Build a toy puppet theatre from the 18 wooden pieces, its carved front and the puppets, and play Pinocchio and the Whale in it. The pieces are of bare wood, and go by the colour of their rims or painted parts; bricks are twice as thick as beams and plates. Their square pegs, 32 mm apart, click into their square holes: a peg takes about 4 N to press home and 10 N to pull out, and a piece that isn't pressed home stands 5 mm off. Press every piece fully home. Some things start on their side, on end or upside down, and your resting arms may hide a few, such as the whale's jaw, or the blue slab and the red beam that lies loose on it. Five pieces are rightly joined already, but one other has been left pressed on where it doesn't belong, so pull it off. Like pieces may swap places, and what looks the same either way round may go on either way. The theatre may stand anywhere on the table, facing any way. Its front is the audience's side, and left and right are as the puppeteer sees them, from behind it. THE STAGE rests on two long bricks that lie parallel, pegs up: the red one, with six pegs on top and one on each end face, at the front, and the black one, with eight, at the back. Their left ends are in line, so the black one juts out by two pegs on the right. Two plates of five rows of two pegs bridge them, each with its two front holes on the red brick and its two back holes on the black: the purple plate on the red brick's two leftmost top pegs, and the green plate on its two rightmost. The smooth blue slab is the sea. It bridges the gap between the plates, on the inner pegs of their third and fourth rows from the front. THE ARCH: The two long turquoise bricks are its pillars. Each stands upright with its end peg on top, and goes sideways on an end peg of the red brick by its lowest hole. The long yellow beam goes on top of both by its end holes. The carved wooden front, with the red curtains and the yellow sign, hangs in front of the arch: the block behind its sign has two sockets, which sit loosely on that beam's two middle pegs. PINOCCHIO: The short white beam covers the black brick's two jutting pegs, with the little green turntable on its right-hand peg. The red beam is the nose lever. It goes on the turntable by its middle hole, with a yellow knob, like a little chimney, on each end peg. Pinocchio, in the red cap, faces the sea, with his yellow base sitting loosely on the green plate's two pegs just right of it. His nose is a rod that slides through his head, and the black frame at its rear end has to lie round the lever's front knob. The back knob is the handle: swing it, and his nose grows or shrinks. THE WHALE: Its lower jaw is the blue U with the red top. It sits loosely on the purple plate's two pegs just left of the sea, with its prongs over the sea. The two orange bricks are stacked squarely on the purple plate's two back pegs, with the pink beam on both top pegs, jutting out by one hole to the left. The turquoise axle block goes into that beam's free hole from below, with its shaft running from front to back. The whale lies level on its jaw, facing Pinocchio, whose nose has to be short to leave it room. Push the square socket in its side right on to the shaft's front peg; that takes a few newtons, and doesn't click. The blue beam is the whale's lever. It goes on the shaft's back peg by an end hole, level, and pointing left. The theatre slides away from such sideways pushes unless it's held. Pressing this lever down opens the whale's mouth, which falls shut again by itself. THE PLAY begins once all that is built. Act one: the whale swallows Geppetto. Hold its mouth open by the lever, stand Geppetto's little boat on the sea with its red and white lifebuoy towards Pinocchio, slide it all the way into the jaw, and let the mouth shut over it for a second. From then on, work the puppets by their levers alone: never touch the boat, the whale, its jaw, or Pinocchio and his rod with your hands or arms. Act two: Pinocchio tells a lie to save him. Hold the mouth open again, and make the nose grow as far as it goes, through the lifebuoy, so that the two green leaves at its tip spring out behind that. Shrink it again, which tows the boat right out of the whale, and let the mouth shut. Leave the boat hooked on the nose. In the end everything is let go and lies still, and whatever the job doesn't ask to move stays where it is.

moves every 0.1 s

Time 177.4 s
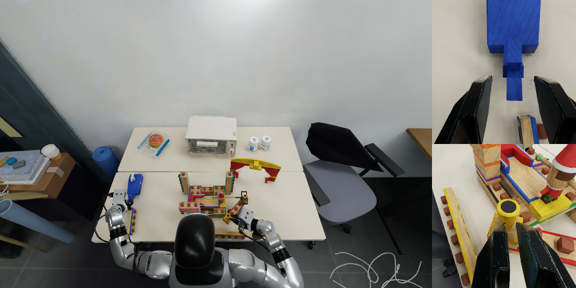C551 R518730327420543542546497589009e568708264 L390746355497571571600500505037e414717286

R492501504499507502500
R494501502498504502500
R496501499498502502500
R498502498
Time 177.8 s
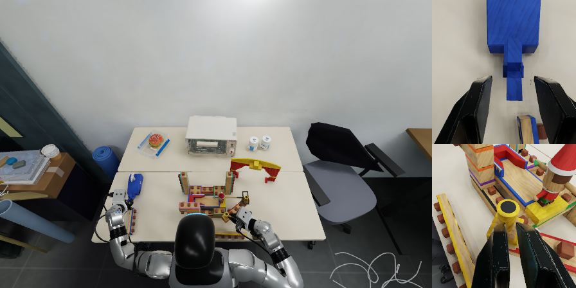C551 R516730328422542546550497587009e567708264 L390746355497571571600500505037e414717286

R498501498
R498502498
R498501498
R499501498
